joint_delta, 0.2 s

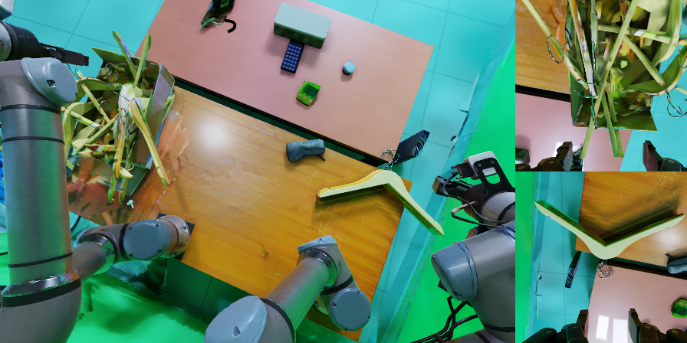R joints 43 -124 112 -96 -72 -49, 375 -388 404, 44 0 -90, -9 99 -5, 45. L joints 115 -106 100 -106 -102 19, 387 576 427, 43 -3 -90, -7 100 -6, 74. Camera 152 16 1030, 17 6 -98, 31 -95 0

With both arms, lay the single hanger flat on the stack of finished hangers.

R512488472516515569499 L627570439472447668499
